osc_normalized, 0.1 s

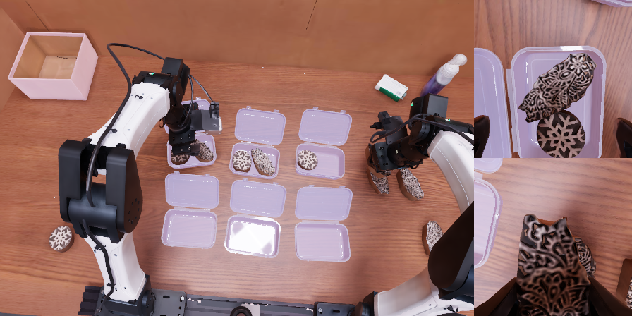R 381 -312 102, 22 4 -97, 24 -97 2, 43. L 410 181 97, 8 -20 -98, -98 -17 -5, 85. Camera 44 42 803, 41 2 -91, 8 -100 1

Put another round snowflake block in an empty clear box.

[0.009, 0.071, 0.003, -0.002, -0.004, 0.046, 1.00, -0.017, 0.086, 0.000, 0.015, 0.000, 0.009, -0.89]
